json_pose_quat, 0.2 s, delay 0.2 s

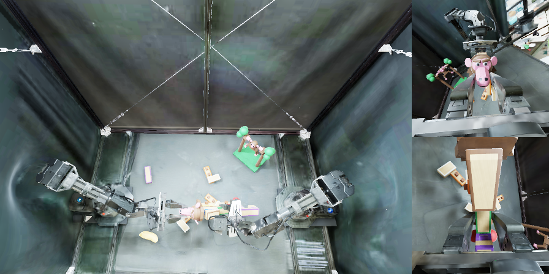R -45 -73 172, 46 54 -70, 86 -8 50, 31. L -65 81 237, -2 -99 -11, -87 7 -50, 29. Camera -223 8 1241, 45 -1 -89, 1 -100 2
{"right": {"position": [-0.045, -0.073, 0.172], "rotation": [0.019, -0.626, -0.678, -0.384], "gripper": 0.031}, "left": {"position": [-0.065, 0.081, 0.237], "rotation": [0.340, 0.366, -0.648, 0.575], "gripper": 0.029}}

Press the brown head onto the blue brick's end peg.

{"right": {"rotation": [0.020, -0.626, -0.678, -0.384], "gripper": 0.000}, "left": {"position": [-0.065, 0.086, 0.234], "rotation": [0.337, 0.364, -0.653, 0.572], "gripper": 0.000}}
